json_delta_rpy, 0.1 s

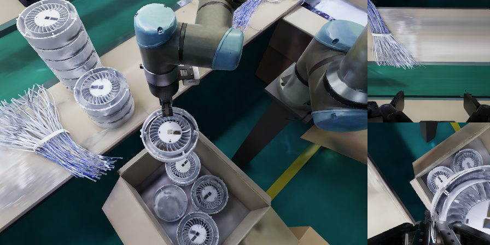R 232 -106 113, 0 0 -100, -83 56 0, 6. L 373 520 529, 49 0 -87, 0 100 0, 88. Camera -39 80 691, 32 -30 -90, -68 -74 1

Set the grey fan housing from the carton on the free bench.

{"right": {"position": {"x": 12.7, "y": -19.4, "z": 1.0}, "rotation": {"roll": 0.0, "pitch": 0.0, "yaw": -6.2}, "grip": 0.00}}
